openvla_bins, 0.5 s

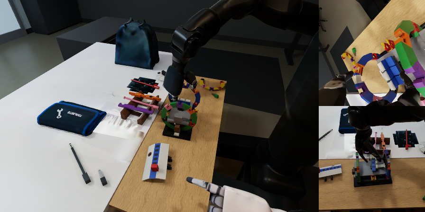R 110 -45 711, 52 30 80, -63 77 12, 76, tips 8 75 178, 8 170 188, -6 89 119, -24 94 123, -44 99 121. L 102 185 438, -61 -2 79, -71 -44 -55, 79, tips -15 82 177, -13 180 178, 3 103 116, 23 104 115, 41 111 118. Camera 570, 0 -77 -63

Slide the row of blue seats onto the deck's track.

131 133 134 128 128 128 251 128 128 128 128 128 128 128 128 128 128 128 128 128 128 128 128 128 128 128 128 128 238 128 128 128 128 128 128 128 128 128 128 128 128 128 128 128
